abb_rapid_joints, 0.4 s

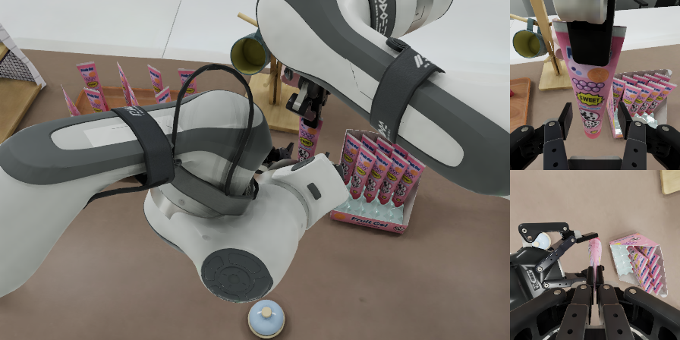R joints 70 12 -34 -80 5 90 -28, 460 -24 337, -1 -1 -100, 91 -41 -1, 5. L joints -29 -9 -26 -130 85 152 -107, 459 -25 250, 84 -20 -50, -23 -97 0, 57. Camera 2 2 851, 57 7 -82, 12 -99 -1
T_ROB_R: MoveAbsJ [69.7,11.8,-34.4,-79.8,5.1,89.5,-27.8], vmax, fine, tool0;
T_ROB_R: g_MoveTo 5.2;
T_ROB_L: MoveAbsJ [-28.7,-8.7,-26.2,-130.5,84.9,152.3,-107.0], vmax, fine, tool0;
T_ROB_L: g_MoveTo 57.3;

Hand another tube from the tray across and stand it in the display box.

T_ROB_R: MoveAbsJ [69.5,12.1,-34.4,-79.6,5.2,89.3,-27.8], vmax, fine, tool0;
T_ROB_R: g_MoveTo 0.3;
T_ROB_L: MoveAbsJ [-28.6,-8.7,-26.2,-130.5,85.3,152.0,-107.0], vmax, fine, tool0;
T_ROB_L: g_MoveTo 57.8;
